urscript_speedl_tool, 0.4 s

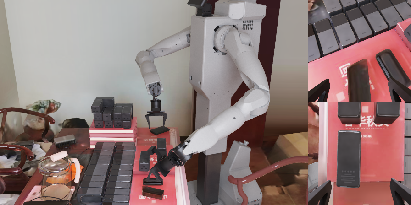R 14 784 1740, 3 90 -43, -100 2 -1, 78. L -7 837 1319, -63 71 30, 42 -1 91, 78. Camera 996, 0 34 94, 100 0 0

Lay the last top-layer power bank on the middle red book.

speedl(in_tool([-0.019, 0.122, -0.140, 0.00, 0.01, 0.00]), a=5) # right
rq_move(29) # right
speedl(in_tool([0.000, 0.000, 0.000, 0.00, 0.00, 0.00]), a=5) # left
rq_move(29) # left
